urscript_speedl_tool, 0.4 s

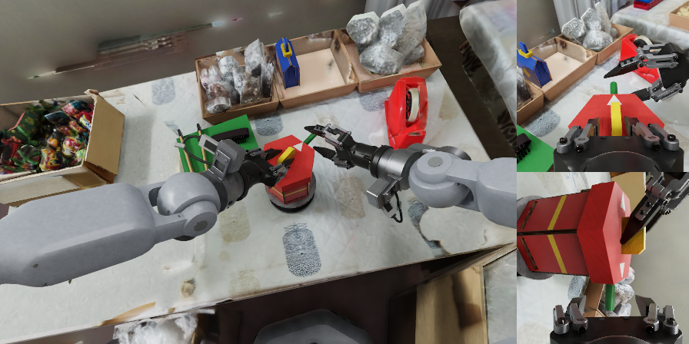R 34 669 402, -72 37 59, -28 -93 24, 70. L -30 646 346, 51 63 58, 75 1 -66, 35. Camera 851, -13 89 43, 99 14 0

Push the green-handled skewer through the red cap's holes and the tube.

speedl(in_tool([0.003, 0.004, -0.052, -0.01, 0.00, 0.01]), a=5) # right
rq_move(57) # right
speedl(in_tool([-0.002, -0.003, -0.051, 0.00, 0.00, 0.00]), a=5) # left
rq_move(153) # left
